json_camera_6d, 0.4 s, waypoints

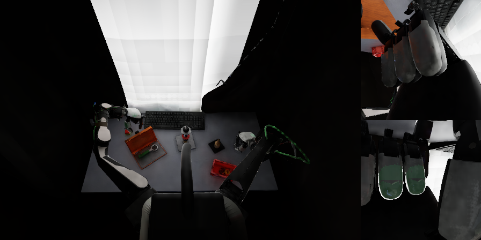R 397 180 1268, -67 37 64, -6 83 -55, 30, tips 37 97 76, 40 45 84, 18 74 8, 34 71 -5, 48 69 -18. L -296 62 1211, 30 93 21, 79 -37 49, 42, tips 28 -103 90, 32 -38 97, 16 -73 20, 28 -76 2, 48 -71 -4. Camera 1170, 0 -55 -83
{"right": {"position": [0.397, 0.180, 1.268], "rotation": [0.742, 0.407, 0.533, -0.062, 0.833, -0.549], "gripper": 0.030, "thumb": [0.037, 0.097, 0.076], "index": [0.040, 0.045, 0.084], "middle": [0.018, 0.074, 0.008], "ring": [0.034, 0.071, -0.005], "little": [0.048, 0.069, -0.018]}, "left": {"position": [-0.296, 0.062, 1.211], "rotation": [-0.534, -0.024, 0.845, 0.792, -0.365, 0.489], "gripper": 0.042, "thumb": [0.028, -0.103, 0.090], "index": [0.032, -0.038, 0.097], "middle": [0.016, -0.073, 0.020], "ring": [0.028, -0.076, 0.002], "little": [0.048, -0.071, -0.004]}}

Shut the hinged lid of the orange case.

{"right": {"position": [0.398, 0.172, 1.260], "rotation": [0.744, 0.406, 0.531, -0.059, 0.831, -0.553], "gripper": 0.017, "thumb": [0.037, 0.098, 0.076], "index": [0.040, 0.044, 0.084], "middle": [0.018, 0.074, 0.008], "ring": [0.034, 0.071, -0.005], "little": [0.048, 0.069, -0.018]}, "left": {"position": [-0.295, 0.067, 1.217], "rotation": [-0.531, -0.027, 0.847, 0.794, -0.364, 0.487], "gripper": 0.047, "thumb": [0.028, -0.102, 0.090], "index": [0.032, -0.039, 0.097], "middle": [0.016, -0.073, 0.020], "ring": [0.028, -0.076, 0.002], "little": [0.048, -0.071, -0.004]}}
